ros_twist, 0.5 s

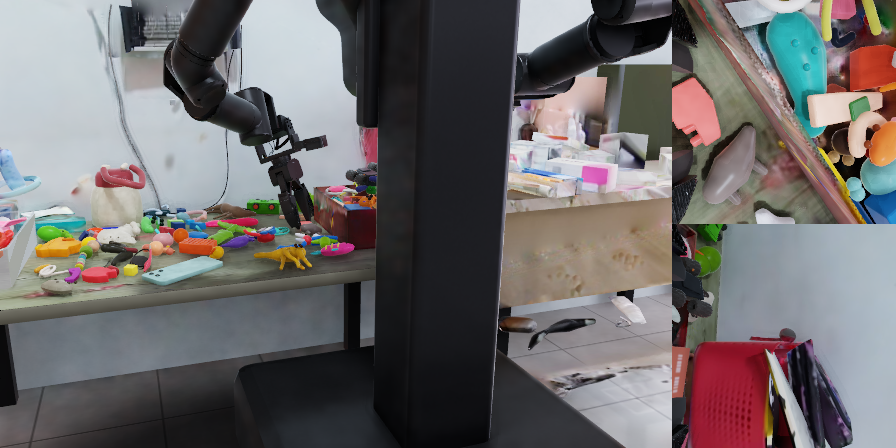R 265 -231 287, 95 13 -28, 13 -99 -1, 82. L 384 50 15, -20 -28 -94, -81 59 0, 59. Camera -1040 453 405, 91 -31 -26, -32 -95 0

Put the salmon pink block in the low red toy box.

right_twist: {linear: {x: 0.000, y: 0.000, z: 0.000}, angular: {x: 0.00, y: 0.00, z: 0.00}}
right_gripper: {position: 0.082}
left_twist: {linear: {x: 0.000, y: -0.003, z: -0.012}, angular: {x: 0.00, y: 0.00, z: 0.00}}
left_gripper: {position: 0.059}
